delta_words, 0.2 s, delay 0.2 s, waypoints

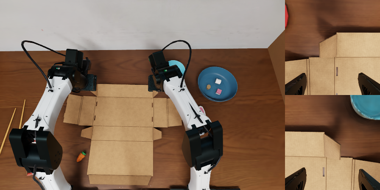R 85 765 390, 1 94 34, 100 0 -3, 59. L -240 757 388, 4 94 34, 100 -3 -2, 60. Camera 896, 1 91 41, 100 -1 0

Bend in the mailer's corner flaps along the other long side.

R left 1 down 32 away 10 tipaway 0 open 1 L left 6 down 39 away 19 tipleft 1 open 1
